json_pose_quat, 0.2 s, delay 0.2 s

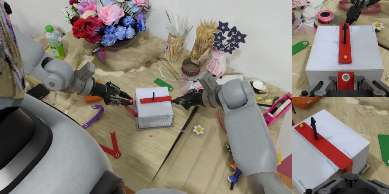R 501 -42 89, 8 70 -71, 99 -11 0, 0. L 395 97 116, 49 -59 -64, -77 -64 0, 26. Camera -14 -225 848, 50 31 -81, 52 -85 0
{"right": {"position": [0.501, -0.042, 0.089], "rotation": [0.253, -0.691, -0.616, -0.281], "gripper": 0.000}, "left": {"position": [0.395, 0.097, 0.116], "rotation": [0.182, 0.820, -0.384, 0.383], "gripper": 0.026}}

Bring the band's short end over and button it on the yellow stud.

{"right": {"rotation": [0.253, -0.691, -0.615, -0.282]}, "left": {"position": [0.399, 0.090, 0.120], "rotation": [0.180, 0.823, -0.389, 0.373], "gripper": 0.022}}
